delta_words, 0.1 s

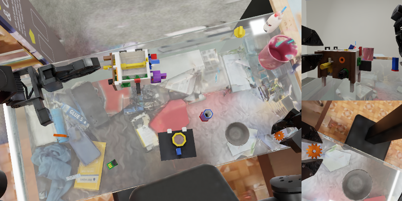R 396 917 79, -20 97 -16, -61 0 79, 32. L -166 854 287, 93 6 35, -5 100 -3, 16. Camera 961, 0 98 20, 100 0 0

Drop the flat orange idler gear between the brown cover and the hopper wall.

R left 27 up 15 away 4 tipnear 2 cw 3 tipleft 3 close 32 L right 8 up 6 near 13 tipnear 1 tipleft 2 close 1
